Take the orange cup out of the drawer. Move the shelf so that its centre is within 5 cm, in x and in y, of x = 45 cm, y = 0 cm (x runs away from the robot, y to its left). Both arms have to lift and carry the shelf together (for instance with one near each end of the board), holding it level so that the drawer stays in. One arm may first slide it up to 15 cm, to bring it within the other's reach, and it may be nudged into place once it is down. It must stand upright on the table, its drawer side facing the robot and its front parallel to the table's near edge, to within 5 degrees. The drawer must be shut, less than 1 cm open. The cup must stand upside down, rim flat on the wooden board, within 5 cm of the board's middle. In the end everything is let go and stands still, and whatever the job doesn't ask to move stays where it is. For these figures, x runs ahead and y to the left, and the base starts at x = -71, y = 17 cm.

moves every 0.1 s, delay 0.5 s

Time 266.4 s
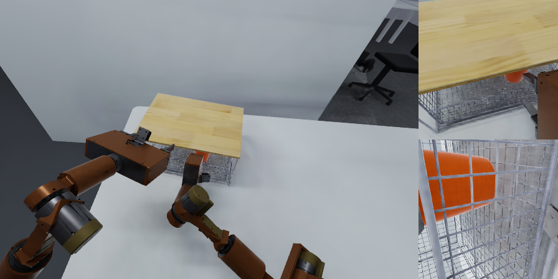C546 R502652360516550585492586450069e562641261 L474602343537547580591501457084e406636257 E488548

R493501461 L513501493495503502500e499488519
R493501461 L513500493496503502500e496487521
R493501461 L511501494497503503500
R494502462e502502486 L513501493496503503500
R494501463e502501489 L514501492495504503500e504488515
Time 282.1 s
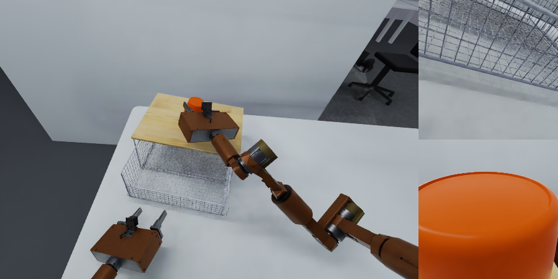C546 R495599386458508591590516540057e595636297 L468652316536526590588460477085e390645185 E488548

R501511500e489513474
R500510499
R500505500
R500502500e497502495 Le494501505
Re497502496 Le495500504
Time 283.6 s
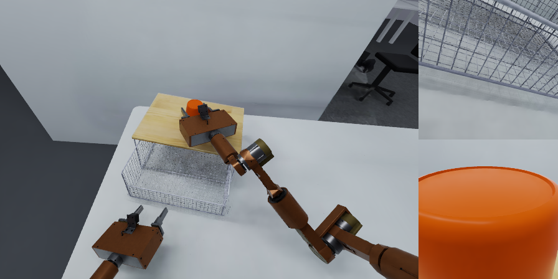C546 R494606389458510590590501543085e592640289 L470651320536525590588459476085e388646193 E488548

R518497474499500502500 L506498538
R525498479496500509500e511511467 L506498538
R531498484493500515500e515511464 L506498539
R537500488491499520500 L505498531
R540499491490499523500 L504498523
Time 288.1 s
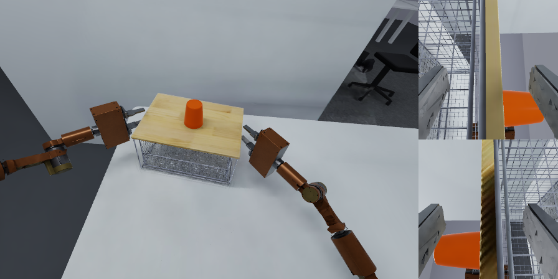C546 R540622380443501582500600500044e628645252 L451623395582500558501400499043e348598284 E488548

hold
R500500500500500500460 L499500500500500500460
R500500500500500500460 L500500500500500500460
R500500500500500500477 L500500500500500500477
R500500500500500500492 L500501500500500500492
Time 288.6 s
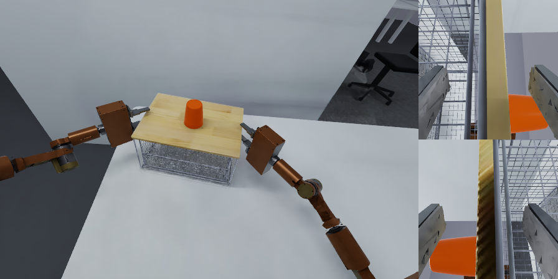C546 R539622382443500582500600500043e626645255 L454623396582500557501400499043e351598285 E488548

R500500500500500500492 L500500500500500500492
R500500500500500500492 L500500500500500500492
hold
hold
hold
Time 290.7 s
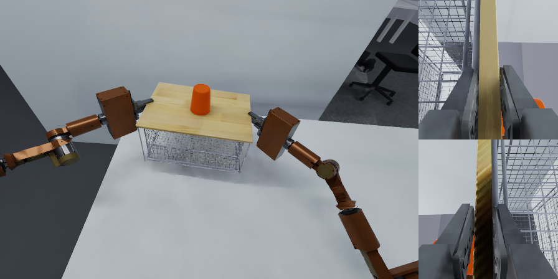C546 R545608387436502577500600497009e633641266 L460609394576502565500400502009e351603281 E488548

R523497517501493500492 L526499492501492501492
R522499516501493500492 L525501493501492501492
R521500516501493500492 L525502493501493501492
R519505514501494500492 L523507493501494501492
R516509512501495500492 L521511494501495501492
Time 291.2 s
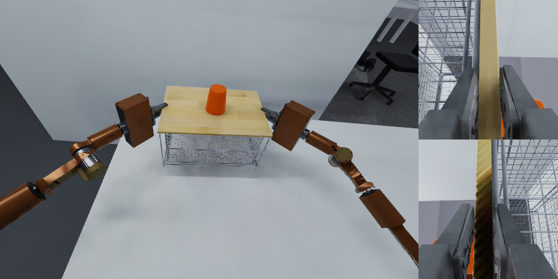C546 R559609396425503566501600497009e654629277 L474609390565502576500400503009e379628267 E488548

R508505507 L512507496
R502499503 L504500498
R500497501 L501497500
R500497501 L500498500
R500497501
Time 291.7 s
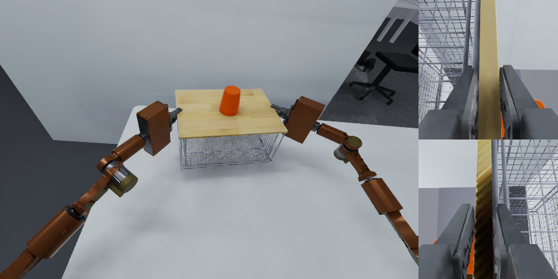C546 R569611402418502557501600497009e652627282 L484612387556502583500400503009e404637256 E488548

R500497500
hold
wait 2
B500496496
B499491491
B499486487
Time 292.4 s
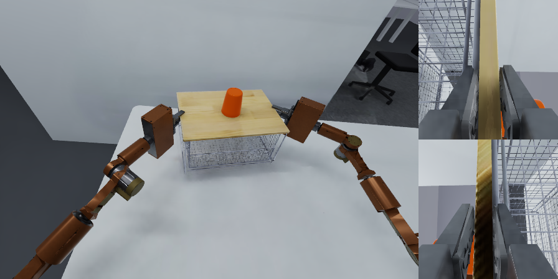C547 R570612403417502556501600498009e653627283 L486613386555502584500400502009e411638254 E488548

B499482484
B499481483
B499480482
B499481481
B499481482
B499481482
B499481482
B499481482
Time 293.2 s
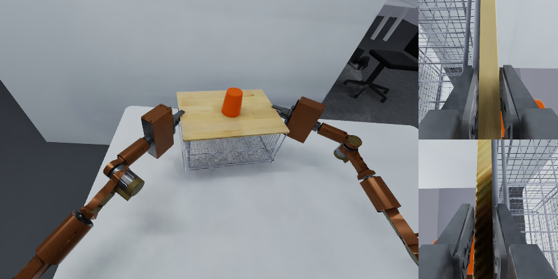C547 R570612403417502556501600498009e652627283 L486613386555502584500400502009e410638253 E488548

B499480482
B499481482
B499480482
B499481482
B499481482
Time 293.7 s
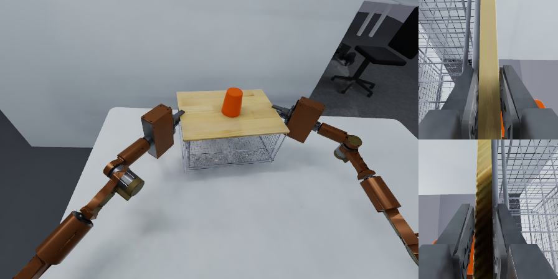C547 R570612403417502556501600498009e652627283 L486613386555502584500400502009e410638253 E488548

B499481482
B499481482
B499481482
B499481482
B499481482
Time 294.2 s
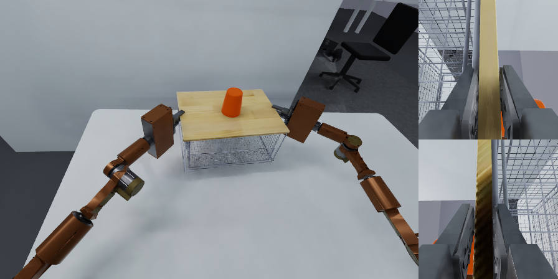C547 R570612403417502556501600498009e652627283 L486613386555502584500400502009e410638253 E488548

B499481483
B499481483
B499481483
B498481482
B498485487
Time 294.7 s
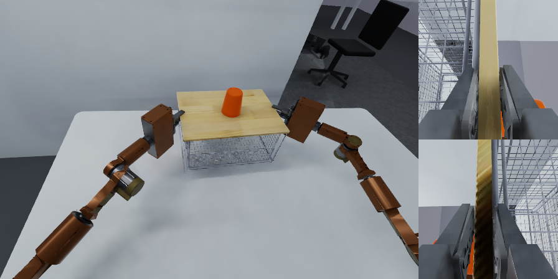C547 R570612403417502556501600498009e652627283 L486613386555502584500400502009e410638253 E488548

B499490491
B499495495
hold
hold
hold
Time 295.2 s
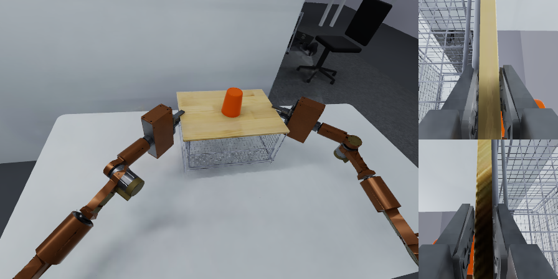C547 R570612403417502556501600498009e651627283 L486613386555502584500400502009e409638253 E488548

hold
R499508500 L499508498
R498516500500499500492 L499516497500499500492
R498519500 L499519496
R498519500500498500492 L499519496500499500492
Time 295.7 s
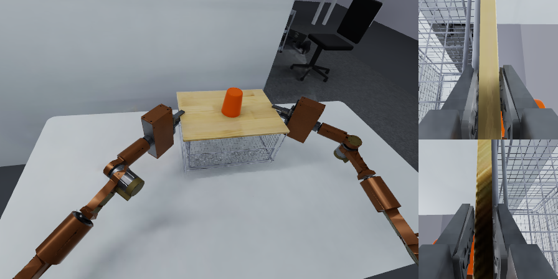C547 R570612403417502556501600498009e651627283 L486613386555502584500400502009e410638253 E488548

R498514500 L499515498
R499510500 L500511499
R500509500 L500509500
R500510499 L500510500
R499506499 L499505500
R499502500
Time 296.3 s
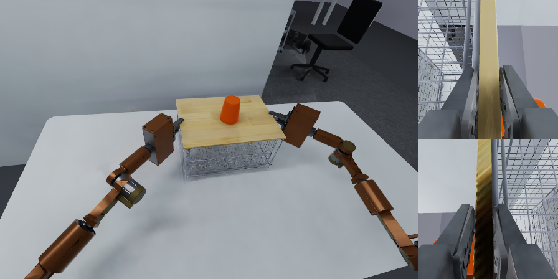C547 R569621403416502554501600498009e648630282 L485621385554502584500400502009e411640249 E488548

hold
hold
R500502499
hold
hold
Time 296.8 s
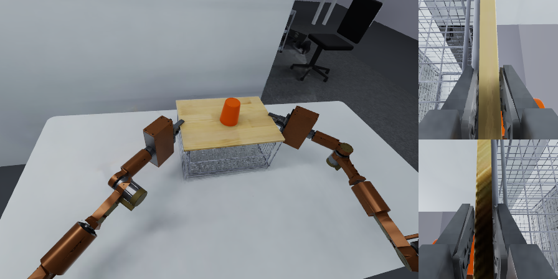C547 R570622403416501554501600500009e647631282 L486622385554500584500400499009e412640248 E488548

R499500500500500500540 L500501500500500499540
R499500500500500500540 L500500500500500499540
R500499500500500501527 L500500500498500497527
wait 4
R506499496 L496499493
R513499491 L491499487
R523500485 L485500477
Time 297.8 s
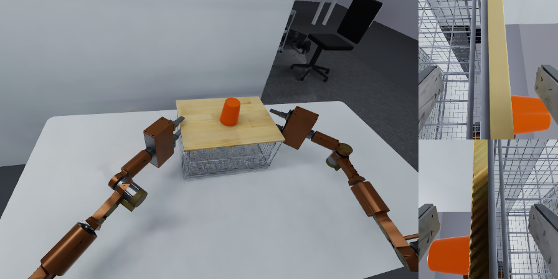C547 R570623404416501554501600500050e647631281 L486623385554500584501400499051e411641247 E488548

R530500481 L481501470
R533501480 L480502468
R532501480 L480502468
R519500488 L488502481
R505500497 L496502495
hold
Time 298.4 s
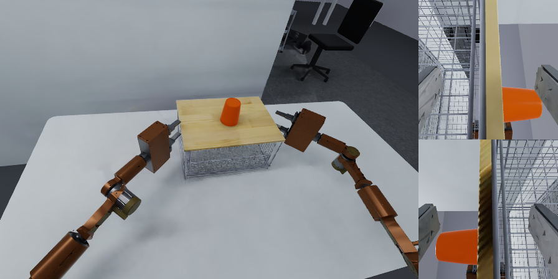C547 R578622398416500554500600500050e651630277 L481623376554500584500400499051e407643241 E488548

hold
hold
hold
hold
hold
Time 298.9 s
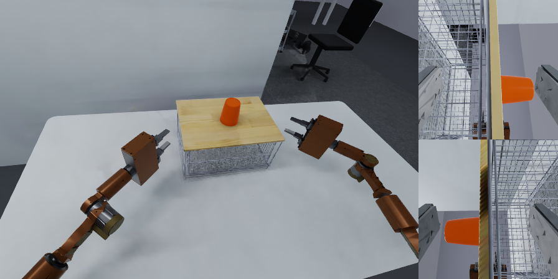C547 R587623393416500555500600499050e657628270 L475624368554500584501400500051e401646232 E488548

hold
hold
hold
hold
hold
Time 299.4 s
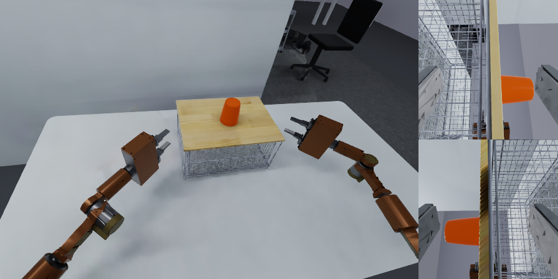C547 R587623393416500555500600499050e657628270 L475624368554500584501400500051e401646232 E488548

hold
hold
hold
hold
hold
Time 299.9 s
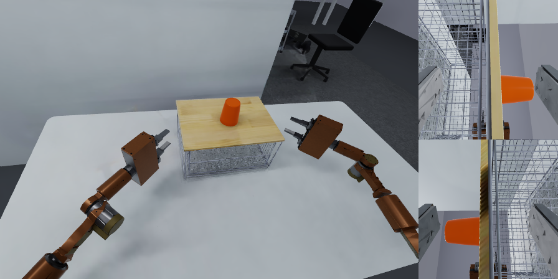C547 R587623393416500555500600499050e657628270 L475624368554500584501400500051e401646232 E488548

done
